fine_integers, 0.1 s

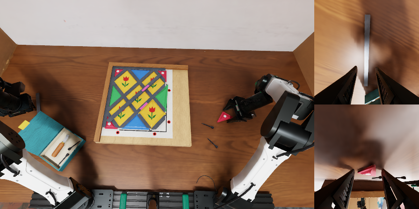R 352 -337 15, -8 49 -87, -99 -13 1, 58. L 335 533 79, 17 7 -98, 36 -93 0, 38. Camera 48 -1 751, 43 -1 -90, 1 -100 2
35219,-33659,1511,-20725,18229,5587,5773,33507,53317,7880,-30397,-5680,-2768,3830

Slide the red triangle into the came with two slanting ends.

35178,-33454,4292,-20751,17985,4812,5882,33508,53322,7883,-30409,-5659,-2742,3848
